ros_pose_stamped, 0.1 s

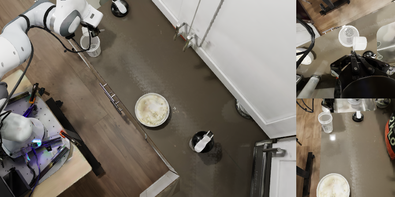R 557 132 180, 14 -12 -98, 35 93 -7, 3. Camera 382 -466 1548, 12 14 -98, 80 -61 1
pose: {position: {x: 0.5572, y: 0.1321, z: 0.1803}, orientation: {x: 0.177, y: 0.980, z: -0.049, w: 0.079}}
gripper: {position: 0.0032}

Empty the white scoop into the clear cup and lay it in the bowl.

pose: {position: {x: 0.5494, y: 0.1293, z: 0.1792}, orientation: {x: 0.177, y: 0.978, z: 0.040, w: 0.104}}
gripper: {position: 0.0000}
